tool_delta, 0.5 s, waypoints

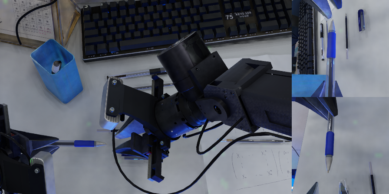R -74 621 296, -76 65 -3, 3 9 100, 23. L -184 618 294, 67 49 56, -4 77 -64, 9. Camera 715, -5 85 52, 100 6 0

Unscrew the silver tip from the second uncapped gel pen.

R510497496500500500499 L500500500501500501491
